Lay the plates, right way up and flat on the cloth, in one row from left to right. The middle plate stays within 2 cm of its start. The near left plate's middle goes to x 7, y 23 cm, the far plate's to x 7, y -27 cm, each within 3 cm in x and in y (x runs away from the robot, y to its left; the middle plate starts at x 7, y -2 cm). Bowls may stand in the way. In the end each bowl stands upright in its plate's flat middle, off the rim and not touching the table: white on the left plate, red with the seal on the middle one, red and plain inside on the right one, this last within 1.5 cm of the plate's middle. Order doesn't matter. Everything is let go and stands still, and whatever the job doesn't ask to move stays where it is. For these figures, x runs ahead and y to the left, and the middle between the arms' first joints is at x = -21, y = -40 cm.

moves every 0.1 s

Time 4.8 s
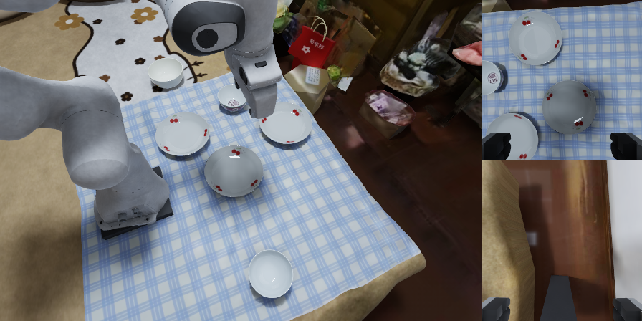C560 R579622174498600499539499408079e474533132 L505618359499600502536502407079e397533317

R495506512501497501460 L506507502501499501460
R489512524501494501460 L513514505503499501460
R484518535502491502469 L519521507504498502470
R480524542503489503491 L522528509505497504492
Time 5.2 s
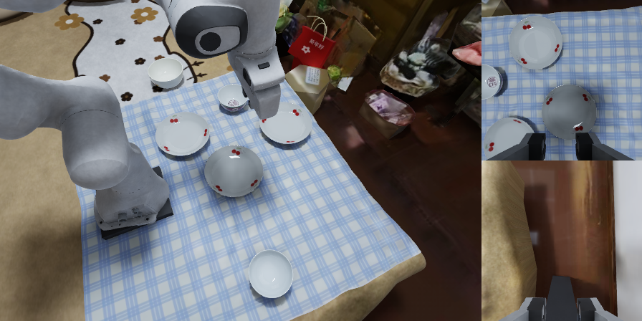C560 R576623179498600500544500410025e475533131 L508619359501600504536503407026e400532318

R479528543503488503506 L524532510506497506507
R480530542502488504500 L525532512506497506500
R481530541502488504500 L526531512506497506500
R482530540502488504500 L526530513506497506500
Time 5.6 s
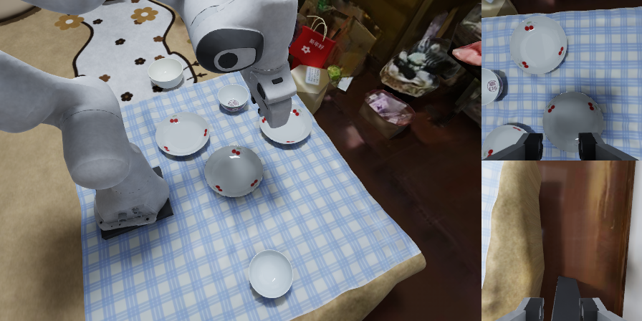C560 R571628190497600501552503415027e478531131 L513626361498600508538508408028e410528321

R482530540503488504500 L526529513506497505500
R482530540503488504500 L526529512506497505500
R481530540502488504500 L526529512506497505500
R481530540502487504500 L526529512506497505500
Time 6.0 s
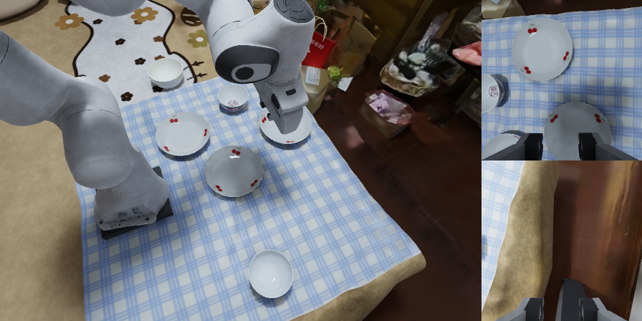C560 R565635203495600503562506422027e486529134 L520634364494599513541514410028e424526325

R481530541502487504500 L527530511506497505500
R482529542502487505500 L527530511506497504500
R483528542502488505500 L527531511506497504500
R484528544502488505500 L526531511505497504500
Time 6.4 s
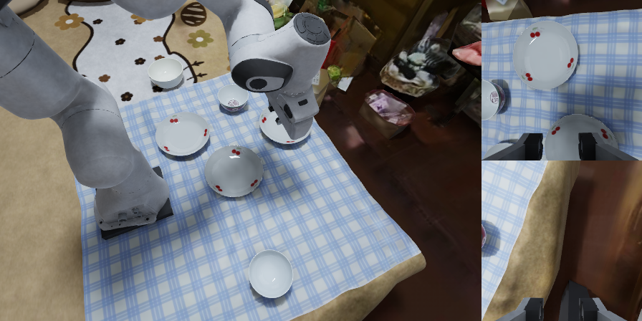C560 R559641212492600505569508429027e492527138 L525640366491598518542520412028e434526329

R485528544502488505500 L526532510505497504500
R484529545502488505500 L526532510505497504500
R484529545502487505500 L526532510505497503500
R484530545503487504500 L526532510505497503500
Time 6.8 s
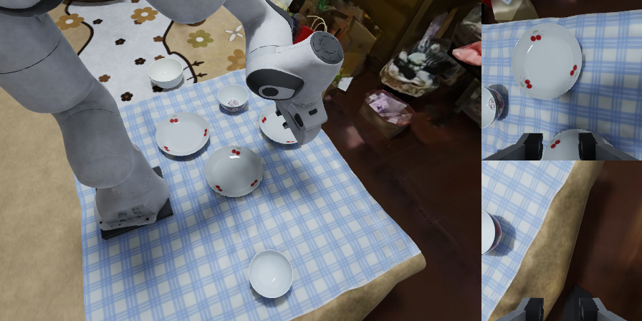C560 R554648225489599506578512438027e501527148 L532649369487596523544526414028e447528335

R484530545503488504500 L526532510505497503500
R483531544502488505500 L526533510505497503500
R483531544502488505500 L526533509505497503500
R483531544502488505500 L526533508505498503500
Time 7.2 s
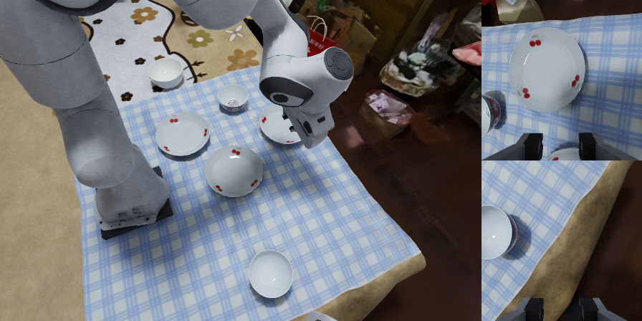C560 R549654237486599506584515448027e508528158 L538656372485595527546531417028e457532340

R484531543503488504500 L528538508505498503500
R484531542503489504500 L531542509505498503500
R488526533502491504500 L526536507504498503500
R487527534502492504500 L524535507504498503500
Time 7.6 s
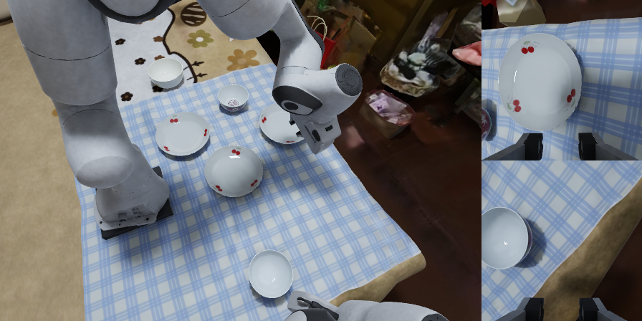C560 R544661247484598507588518457027e514531167 L545665374483594530547534419028e468537345

R486529536502493503500 L522533508505498503500
R484531540502493503500 L521531509505498503500
R485529536501493503500 L517526508505499503500
R487529533501494503500 L516525507505499503500
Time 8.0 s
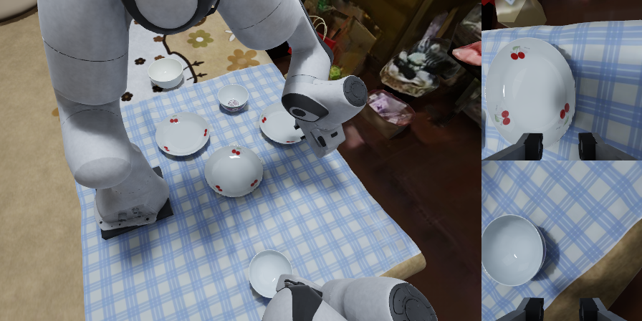C560 R540666255482598507590520461027e518534174 L549672375481593531547536420028e475542347

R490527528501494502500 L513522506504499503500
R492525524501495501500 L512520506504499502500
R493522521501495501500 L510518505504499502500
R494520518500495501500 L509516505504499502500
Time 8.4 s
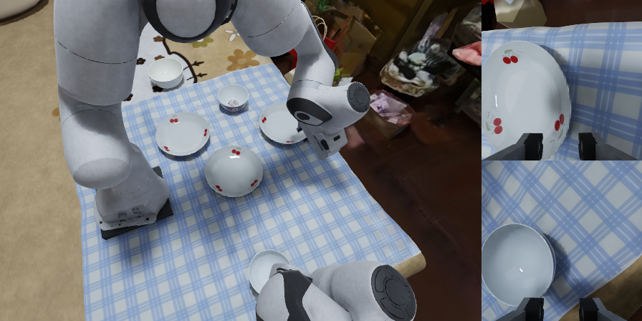C560 R537671262479598508591522464027e522538181 L552677376480593532548538421028e480546349

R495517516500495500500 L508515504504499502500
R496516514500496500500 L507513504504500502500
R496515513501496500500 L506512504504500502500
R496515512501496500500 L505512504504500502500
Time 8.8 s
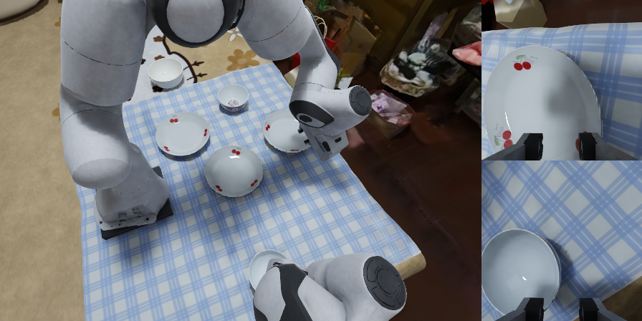C560 R536674265479597507591522466027e523541184 L554679377479592533548539421028e482548349

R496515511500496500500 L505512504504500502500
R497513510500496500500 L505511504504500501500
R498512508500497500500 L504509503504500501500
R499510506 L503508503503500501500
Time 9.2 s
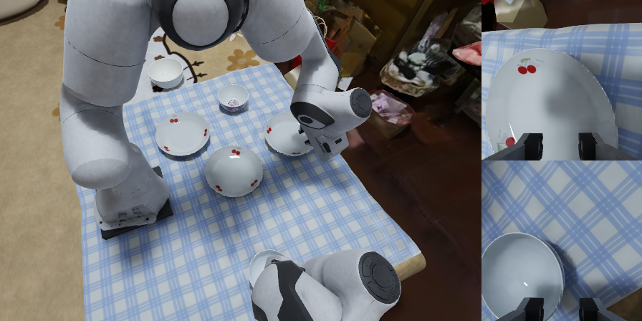C560 R535675267479597507592523467027e524542186 L555680377479592533548540422028e483549349

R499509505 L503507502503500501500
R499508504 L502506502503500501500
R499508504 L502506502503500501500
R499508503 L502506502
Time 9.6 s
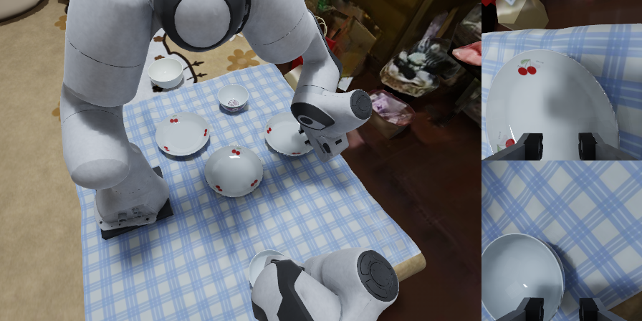C560 R535676267479597507592523468027e524542187 L555681377479591534548541422028e483550349

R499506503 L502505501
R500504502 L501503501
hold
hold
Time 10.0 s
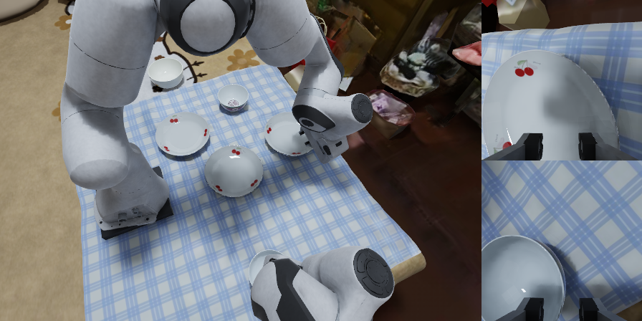C560 R535678268478597507592523469027e525544188 L555683378478591536547542423028e485551349

R501498499 L499497500
R501498498 L499497500
R501498498 L499498499
R501498498 L499498499
R501498498 L499498499
R501498498 L499498499
R500498498 L499498499
R500498498 L499498499
R499505499 L504498488
R497512499 L509498476
R496520499 L513498465
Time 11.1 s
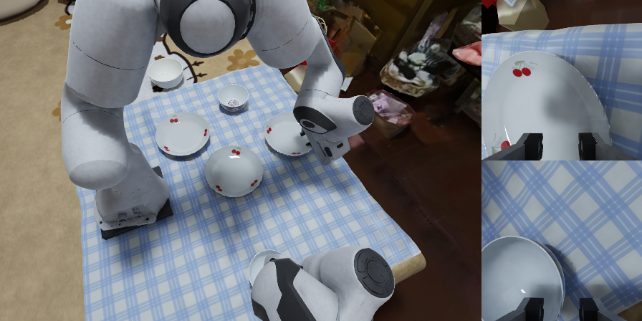C560 R535678268479597507592523469027e526544189 L557682375478591537547542423028e485551348

R494526500 L516499460
R494524500 L512500469
R495522500 L506509485
R496517501 L500518498498498501500
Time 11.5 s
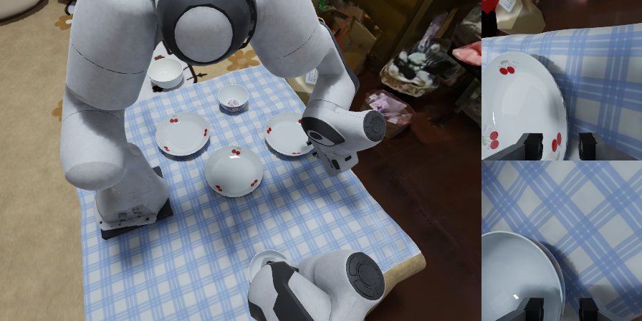C560 R534683268478597507592523469027e527546191 L560681366479590539546544423028e487551345

R498513502 L497524506497497501500
R498511503 L496526508497497501500
R498511503 L499525507497498500500
R498510503 L501522506497499499500
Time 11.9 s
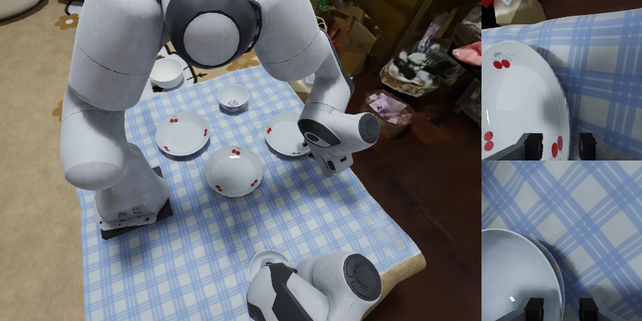C560 R533685268479597507592523469027e527547192 L557686368477590538546544423028e488553345

R498511503 L503519505498499498500
R499511503 L503518506
R499510503 L503517506
R499510504 L503517506
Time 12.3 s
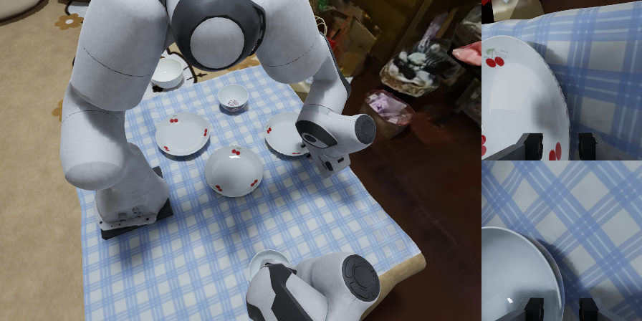C560 R533686267479597507592522469027e528548193 L557689369477590537547544423028e489555346

R499509504 L503515505
R499508504 L504513503
R499508504 L505511503
R499507504 L505509502
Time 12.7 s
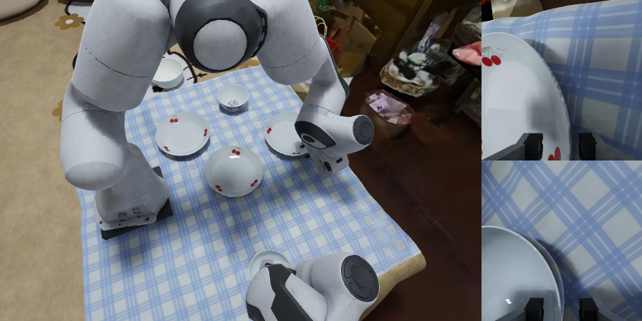C560 R533686267479597507592522469027e528548193 L556690369477590537547544423028e490556346

R499507504 L505508502
R499505504 L504509502
R500503503 L503508502
L502507502
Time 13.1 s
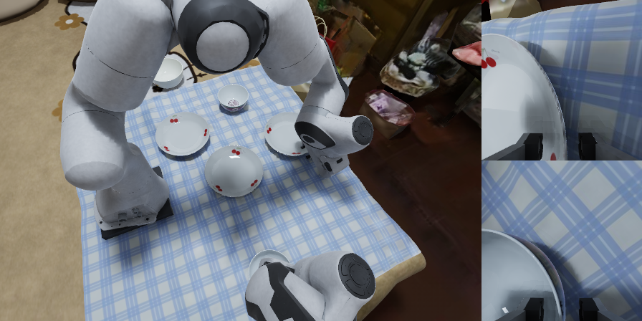C560 R533688268479597507593523470027e528550195 L557691369478590537547543423028e491556347

L501504502
R500498499
R499498499
R499498498 L500497499
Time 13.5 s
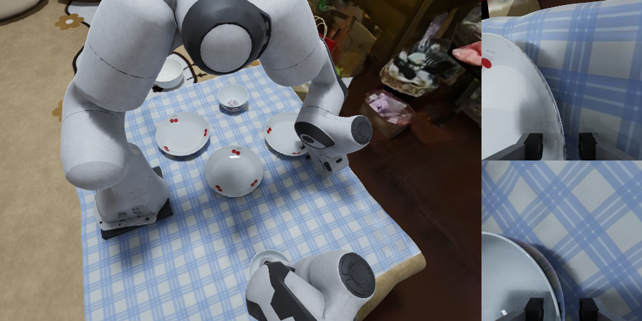C560 R533688269479597507593523469027e528550195 L558693370478591536548542423028e491558347

R499498498 L500497499
R499498498 L500498498
R499498498 L499498498
R499498498 L499498498
R499498498 L499498498
R499498498 L499498499
R499498498 L499498499
R499498498 L499498500
R499498498 L499498500
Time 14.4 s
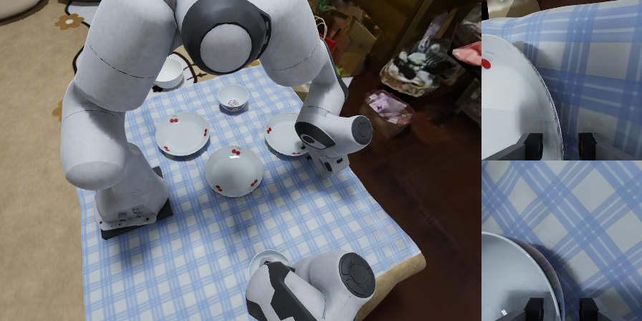C560 R533688269479597507593523469027e528550195 L558693370478591536548542423028e491558347

R499498498500500500472 L499498500500500501472
R499498498500500500472 L499498500500500501472
R499498498500500500486 L499498500500500501486
R499498498500500500495 L499501499499500500493
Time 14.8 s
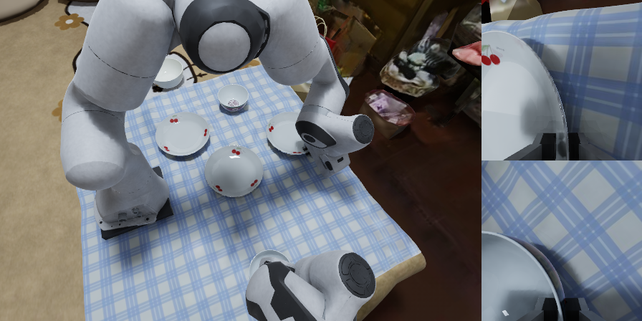C560 R533688269479597507593523469005e528550195 L558692370478590537548543423007e491557347

R499498498500500500495 L498503498499500501494
R500498499500500500495 L498503498499500501494
R500478499 L497483499506500505494
R500458500 L497462500513500509494
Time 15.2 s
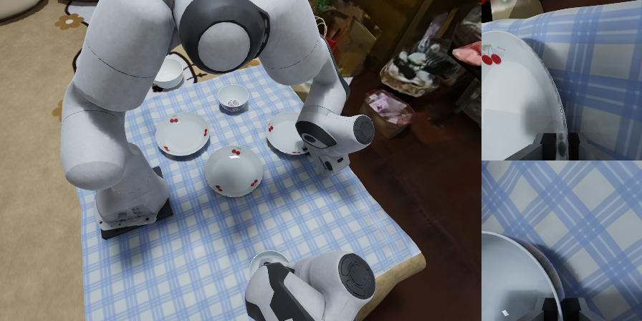C560 R533688268479597507593522470005e528550195 L558691370477590537548544424007e491557347

R507442484 L494445484520500513494
R513433467 L493434467524501513500
R512449467 L496448469519501508500
R509468474 L499464479513501503500
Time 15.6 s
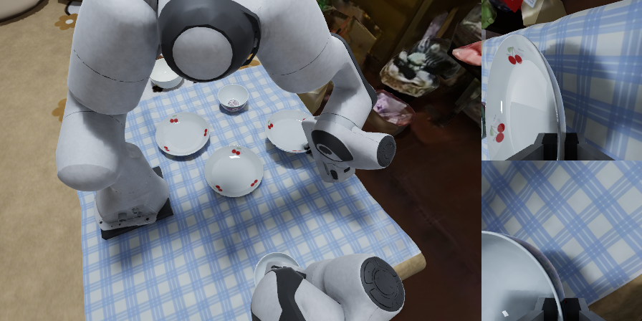C560 R536671263481598507593521469005e523539183 L555677362465577553539564433005e489552338

R502486486 L501480495507500500496
R498498496500500503495 L499490508505499500496
R497503501500499504495 L499493512504498500496
R499502503501500504495 L500493510504499499496
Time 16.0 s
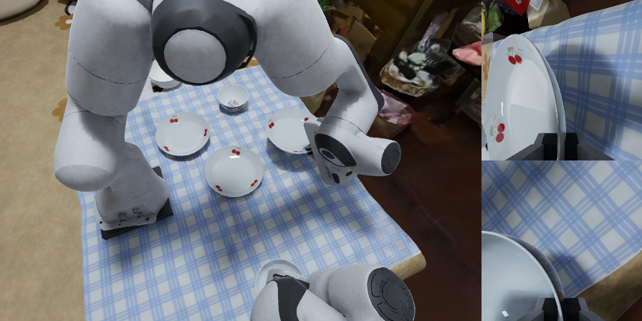C560 R536669260481598507593521469005e520536178 L555675361464575556538566435005e488551336

R501502504501499503495 L501493506
R502502504 L502494502
R502502504 L501494499
R501502505 L501495498
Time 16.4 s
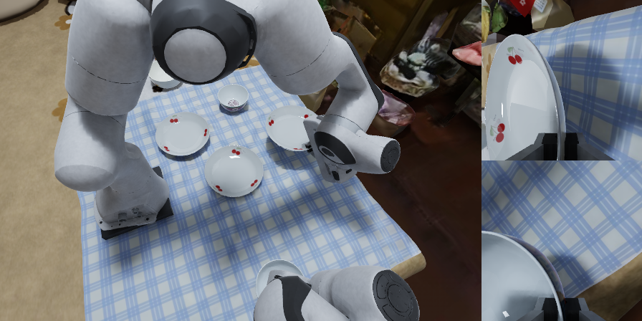C560 R536669259479598507593522469005e521537178 L555674363465574557539567437005e488551336

R500502505 L501496498
R500502505 L500498498
R500502504
R500501502
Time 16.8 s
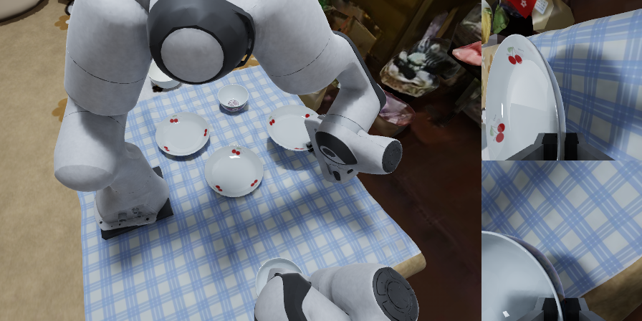C560 R536669260478597507593523470005e521537179 L555673362465574557539567437005e487550335

hold
L499502501
L499502501
L499502500
